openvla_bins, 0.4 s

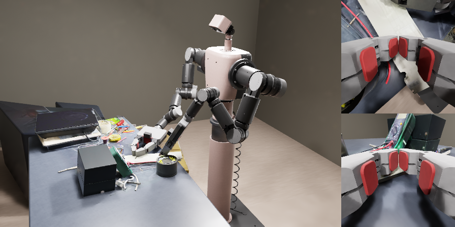R -186 213 1768, -39 42 -82, -92 -15 36, 12. L -44 224 1759, -47 74 47, 37 -32 87, 13. Camera 845, 0 -94 -34

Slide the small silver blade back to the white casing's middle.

131 128 128 128 128 128 28 128 128 128 128 128 128 31
